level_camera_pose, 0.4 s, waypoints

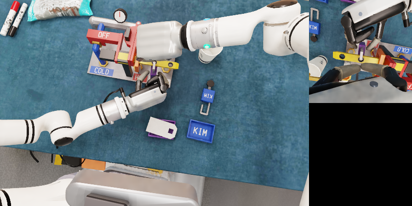R -3 556 247, 0 100 0, -100 0 -1, 0, tips -4 84 121, -1 110 126, -9 86 77, -27 85 72, -46 91 69. L -7 643 242, 11 27 96, 99 0 -11, 24, tips -2 72 134, 0 121 141, 10 86 85, 28 87 81, 46 93 78. Camera 755, -1 97 22, 100 1 0
R499639312500600500400500499000t500500500i500500500m500500500r500500500l500500500 L498661310511527596599500489024t500500500i500500500m500500500r500500500l500500500

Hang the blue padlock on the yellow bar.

R504639308500600502400500504042t500487505i499514506 L496659304510530595599499490031t500501500i500499500
